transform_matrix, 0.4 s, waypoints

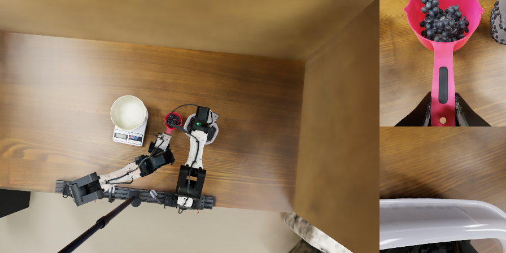R 353 -333 30, 4 -29 -96, -37 -89 26, 20. L 286 -124 39, 64 -17 -75, -28 -96 -2, 20. Camera 271 -250 1342, 7 1 -100, 10 -99 0
right matrix: 0.930 -0.366 0.036 0.353 -0.340 -0.893 -0.293 -0.333 0.139 0.260 -0.955 0.030; gripper: 0.020
left matrix: 0.717 -0.278 0.639 0.286 -0.218 -0.961 -0.173 -0.124 0.662 -0.015 -0.749 0.039; gripper: 0.020

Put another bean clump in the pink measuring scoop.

right matrix: 0.918 -0.363 0.159 0.352 -0.307 -0.904 -0.296 -0.320 0.251 0.223 -0.942 0.075; gripper: 0.019
left matrix: 0.717 -0.277 0.640 0.286 -0.217 -0.961 -0.173 -0.124 0.663 -0.015 -0.749 0.039; gripper: 0.000
